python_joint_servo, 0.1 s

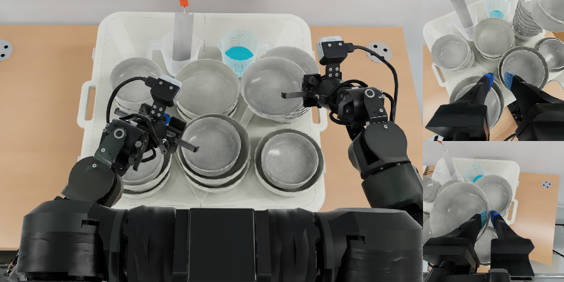R joints 23 34 -23 80 46 0 -45, 406 -176 179, 66 25 -71, 22 -97 -14, 5. L joints -8 -26 26 103 -26 1 55, 319 83 166, 57 -31 -76, -47 -88 2, 20. Camera -95 11 981, 42 0 -91, 1 -100 1
right.servo_j([0.406, 0.602, -0.406, 1.398, 0.808, -0.007, -0.778])
right.gripper.move(0.005)
left.servo_j([-0.136, -0.446, 0.459, 1.797, -0.462, 0.025, 0.967])
left.gripper.move(0.020)

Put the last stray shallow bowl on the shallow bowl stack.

right.servo_j([0.469, 0.640, -0.367, 1.258, 0.843, 0.093, -0.755])
right.gripper.move(0.000)
left.servo_j([-0.168, -0.395, 0.507, 1.676, -0.431, -0.005, 0.895])
left.gripper.move(0.019)
